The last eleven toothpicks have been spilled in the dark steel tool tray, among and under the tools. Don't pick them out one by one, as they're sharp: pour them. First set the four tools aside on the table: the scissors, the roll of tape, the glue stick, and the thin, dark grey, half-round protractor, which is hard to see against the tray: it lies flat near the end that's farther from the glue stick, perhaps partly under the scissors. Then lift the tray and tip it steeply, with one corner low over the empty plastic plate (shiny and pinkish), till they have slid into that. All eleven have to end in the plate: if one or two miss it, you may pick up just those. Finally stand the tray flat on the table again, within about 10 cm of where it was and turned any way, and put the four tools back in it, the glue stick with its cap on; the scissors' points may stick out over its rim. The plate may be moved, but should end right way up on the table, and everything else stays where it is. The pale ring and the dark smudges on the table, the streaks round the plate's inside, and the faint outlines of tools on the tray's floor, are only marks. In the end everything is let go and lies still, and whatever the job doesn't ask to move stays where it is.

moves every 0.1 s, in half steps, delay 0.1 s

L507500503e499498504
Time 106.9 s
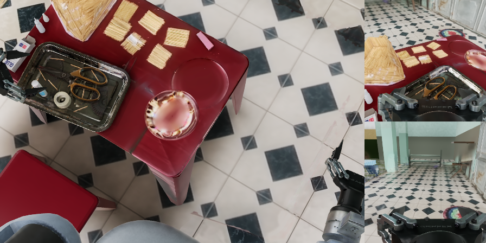C574 R613763312540524588591498459104e537763168 L414768361571558539549499413104e374724243

L526502508500506502500e497494517
L553504511500516502500e492488534
L578504517503524504500e489482553
L595510520503528506500e487476565
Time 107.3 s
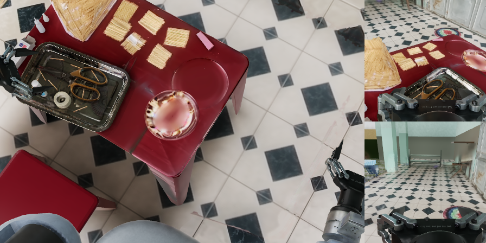C574 R613763312540524588591498459104e537763168 L423769363573559533541501409104e373722250

L608514516503532508500e487466577
L615518507502536510500e489456587
L613524495500538512500e492446593
L603528486501538516500e494434596
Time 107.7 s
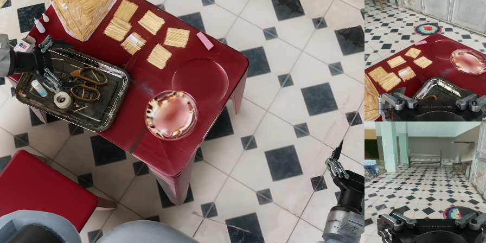C574 R613763312540524588591498459104e537763168 L444772365575564517518504402104e371713266

L585534477501538518500e500422595
L564540471499536520500e506410594
L535546468498532525500e511402589
L502546467499530529500e518394580
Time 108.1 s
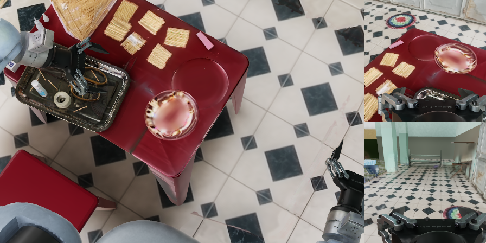C574 R613763312540524588591498459104e537763168 L457778362569573501496506400104e371699282

L472542468499526531500e524388569
L443534475500518533500e528384556
L418526482500514533500e532382545
L405510488499508529500e545346551
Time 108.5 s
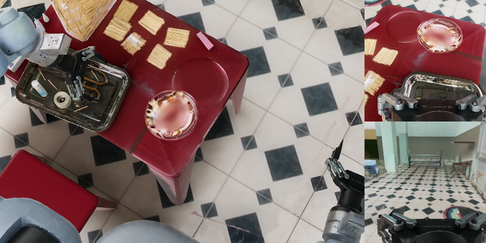C574 R613763312540524588591498459104e537763168 L450785357551586492479503402104e373683292

L375502493500508535500e563302562
L345492496503504540500e580270565
L322478502504500544500e597240568
L310464504506496544500e614216572
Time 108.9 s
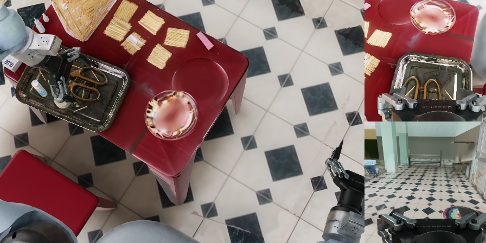C574 R613763312540524588591498459104e537763168 L436786356539591491476501403104e372680289

L315452508507494541500e629198579
L341446509508492533500e646194591
L408460506505494517500e661204610
L465484498501498508500e671220633
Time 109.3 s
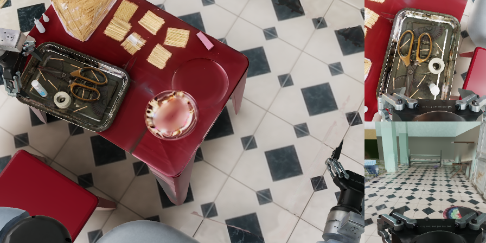C574 R613763312540524588591498459104e537763168 L407778358519598496480500402104e368673281

L488492500e674226640
Le675228644
Le675228646
Le675228646
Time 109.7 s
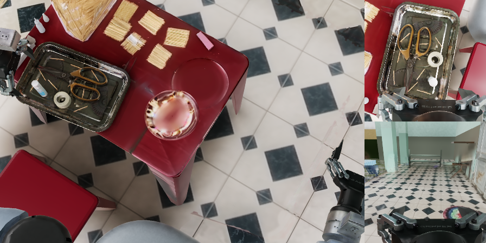C574 R613763312540524588591498459104e537763168 L404776358516599497481500402104e367672279

Le675228646
L503526493500500498460
L507548491500500498460
L507556485498500500460
L507532491498500500468
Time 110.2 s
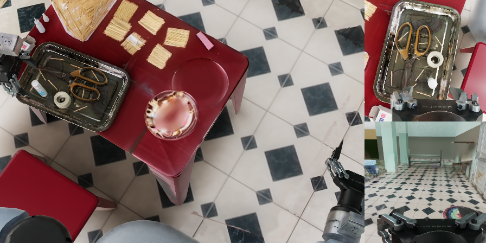C574 R613763312540524588591498459104e537763168 L405783357517599498481501402063e368673280

L503526493498500500477e500520502
L504528497500500498487e500524502
L506526501500500498495
L505518503
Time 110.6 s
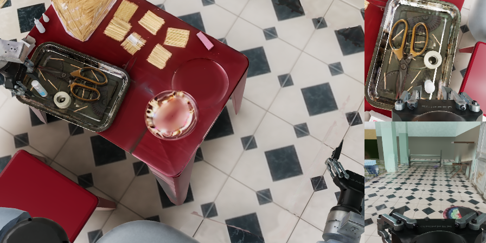C574 R613763312540524588591498459104e537763168 L405788355517599497481500402041e368675281

L502516502
L502516500
L502518500e500518502
L502518500e500520500
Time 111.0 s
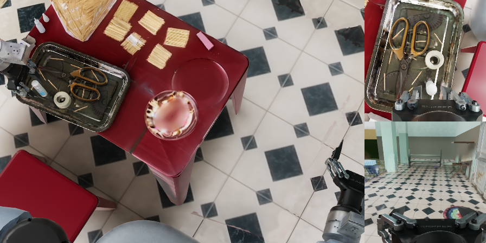C574 R613763312540524588591498459104e537763168 L405791355517599497481500402040e368677282

L505512503
L503506504500500500468
L500504502500500500468
L501500504500500500477
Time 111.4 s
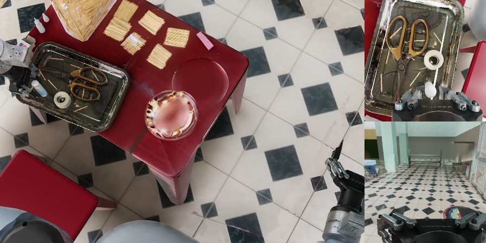C574 R613763312540524588591498459104e537763168 L406793355517599496481500402018e368678282

L500500502500500500491
L502500502502500500491
L502500502502500500491
hold
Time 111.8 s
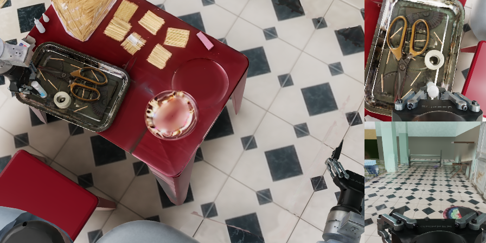C574 R613763312540524588591498459104e537763168 L406793356517599497481500402018e368679282

hold
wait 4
L506462499500498498490
L514426498499496496490
L544436498502488487490
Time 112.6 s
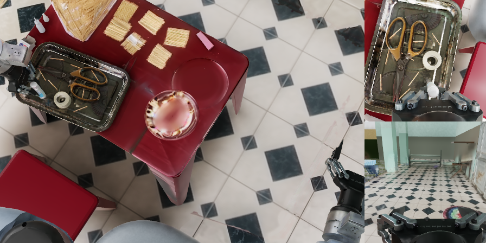C574 R613763312540524588591498459104e537763168 L406789354517598496482499402018e368679280

L570468492503484483490
L556488486502488486490
L558494484502486486490
L566498483501482484490
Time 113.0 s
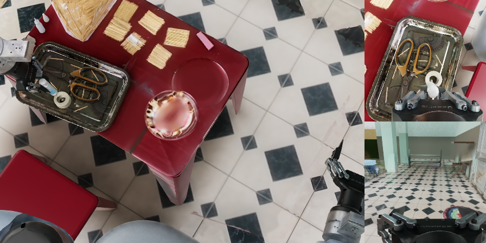C574 R613763312540524588591498459104e537763168 L417782353527596500493502400018e366679275

L565498479501484484490
L566498481501484484490
L570498480501482484490
L567498478499484484490e494518479
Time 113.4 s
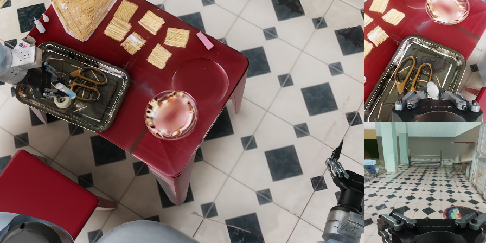C574 R613763312540524588591498459104e537763168 L430782350538592506507504400018e364680271

L567498476499484484490e494522477
L572496480501482484490
L567498476502484486490
L567498474502484486490
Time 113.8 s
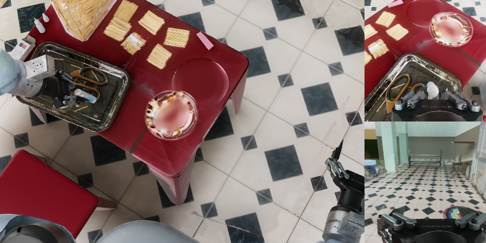C574 R613763312540524588591498459104e537763168 L443782347546588512520503402018e364683267

L570498472500482486490
L568498472500484486490
L568498470500484488490
L567498466500482490490
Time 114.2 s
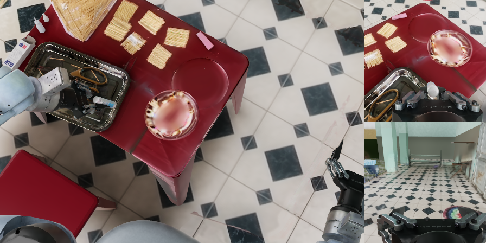C574 R613763312540524588591498459104e537763168 L456781343552583520534501406018e363685264

L567496464500484490490
L566498460499484494490
L564498459500482498490e504496522
L569496454500484498490e506490535
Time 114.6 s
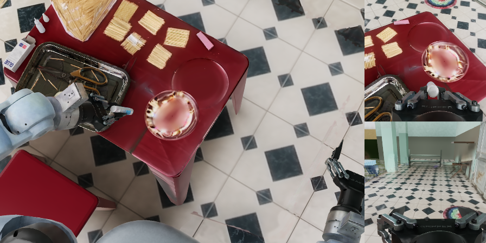C574 R613763312540524588591498459104e537763168 L470781337552580530549501413018e364687266

L566500446496490503490
L565502444493492507490
L554498458495496505490
L547498457494504511490
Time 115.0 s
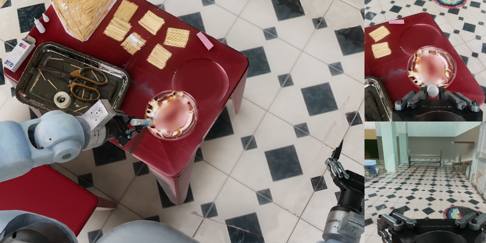C574 R613763312540524588591498459104e537763168 L481781328547583532556500417018e368684279

L547502457491504518490e559458628
L555498454490512522490
L549500455488518522490
L542500462486520525490
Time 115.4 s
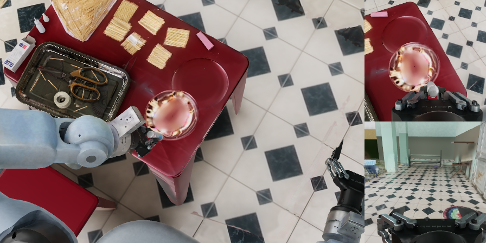C574 R613763312540524588591498459104e537763168 L489782319536590523553500415018e379677300

L540498471488520526490e630424616
L539504477490520524490e642416603
L529514483492518524490
L517512493495508515490
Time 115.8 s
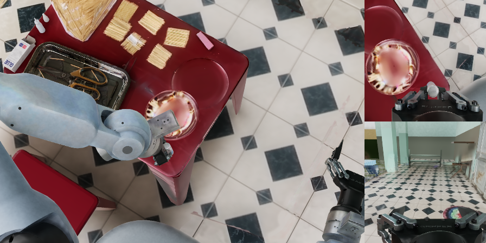C574 R613763312540524588591498459104e537763168 L496784311520598508540500408018e404664321

L512518500499504504490e559472524
L504526499e550474518
L498528500499502504490
L500524502
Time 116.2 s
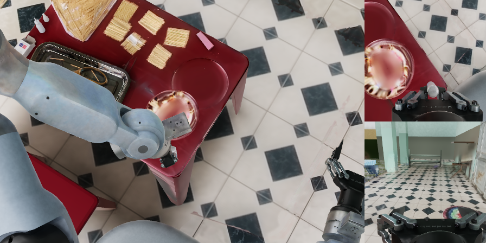C574 R613763312540524588591498459104e537763168 L498787311518598507538500407018e415659326

L504520499
L503518495e536486510
L504516497e540480509
L498514502
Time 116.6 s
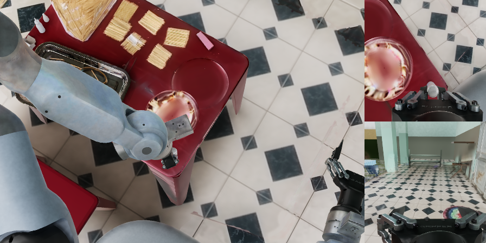C574 R613763312540524588591498459104e537763168 L498791310517598506538500407018e421658328

L500514502500500502490
L502512498
L502506498
Le513492502
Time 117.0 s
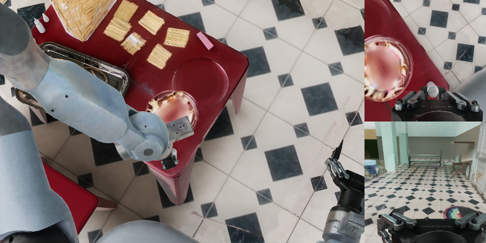C574 R613763312540524588591498459104e537763168 L498793310516599507537500407018e424657329

L504500501e513490502
hold
hold
hold
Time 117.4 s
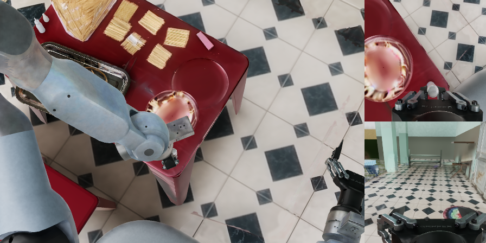C574 R613763312540524588591498459104e537763168 L498793311516599507537500407018e426656329

hold
L502500500498500500523
L500500500500500500523
L500500502500500500518
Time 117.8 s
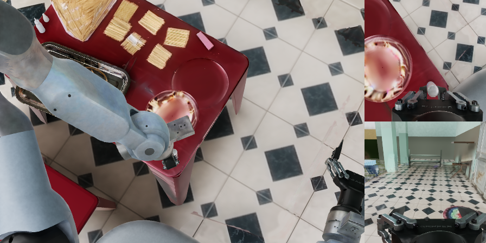C574 R613763312540524588591498459104e537763168 L498793310516599506538500407035e426656329

L500500500500502500505
hold
hold
hold
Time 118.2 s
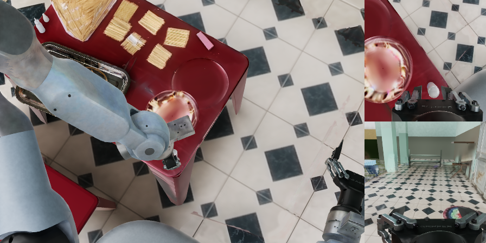C574 R613763312540524588591498459104e537763168 L498793311516598506537500407040e425655329

L500458498
L500414500
L490406510
L477422518501498496500e450424446
L453460524502496498506e457434449
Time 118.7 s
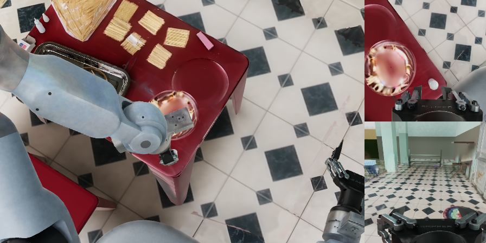C574 R613763312540524588591498459104e537763168 L496779311516599505537499407040e417648323

L437484537504496499506
L434498530
L438500529500496498506e462470458
L436500531500496498505e485452458
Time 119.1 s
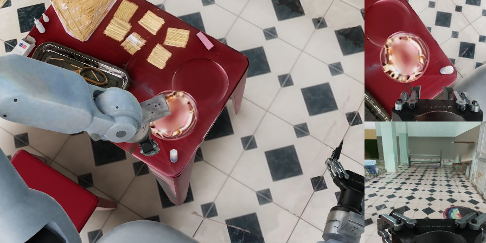C574 R613763312540524588591498459104e537763168 L485776316517598506538499408046e405641313

L430500539502494502500
L432502538502494500505
L435502534e500460467
L433502534500494500500e520448474
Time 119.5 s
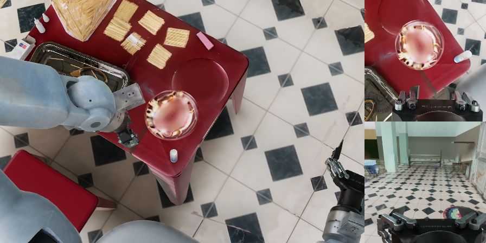C574 R613763312540524588591498459104e537763168 L472776323518598507540499408052e401634306

L428504539503496504500
L429508537502496500500
L435506534500494500500
L433508534500494500505e500488488
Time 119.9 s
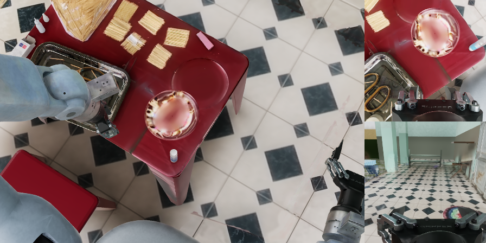C574 R613763312540524588591498459104e537763168 L459777329517598507542499409053e402628301

L435510536502496500505e501492492
L431512534
L435514534500496500500
L433518536
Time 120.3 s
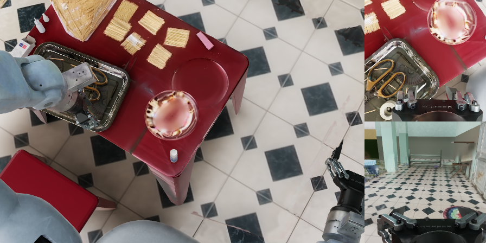C574 R613763312540524588591498459104e537763168 L446779335517598508544500410058e401627299

L435518534502496500500
L434522532
L436524529500496498500
L440524529
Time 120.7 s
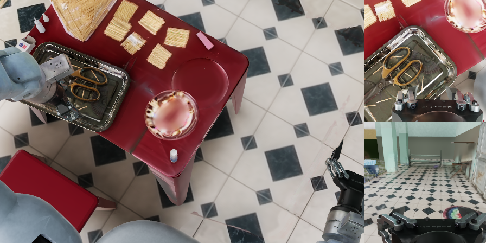C574 R613763312540524588591498459104e537763168 L434782342518598509545500411058e399629299

L459516519
L468514514500496500500
L472514513
L467516510
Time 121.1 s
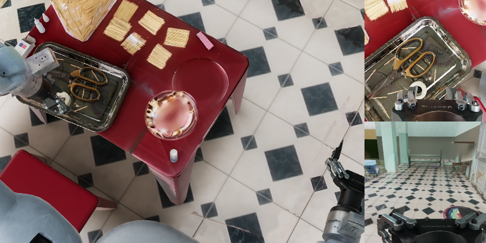C574 R613763312540524588591498459104e537763168 L426785346518598509547500412058e398632300

L475512508
L479510508
L485510505
L485510505
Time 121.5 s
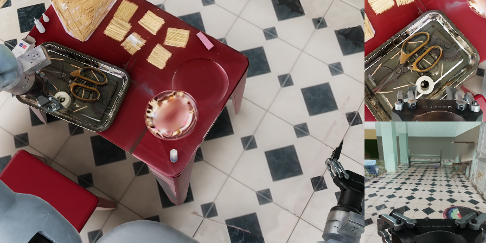C574 R613763312540524588591498459104e537763168 L421787348518598510548500412058e397633301

L486508502
L486508502
L486508502
L492508499
